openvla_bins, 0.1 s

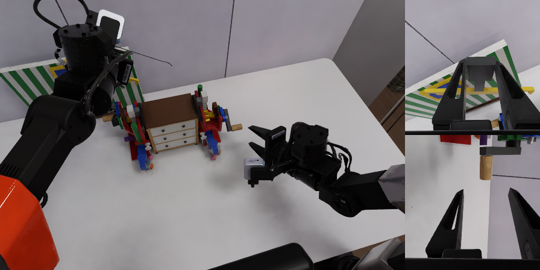R 125 4 656, -54 -40 74, -10 -84 -53, 45. L -201 -179 551, -17 -63 76, 91 21 37, 28. Camera 663, 0 -52 -85

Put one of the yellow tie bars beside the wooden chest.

128 128 128 128 128 128 124 136 130 134 130 135 118 0
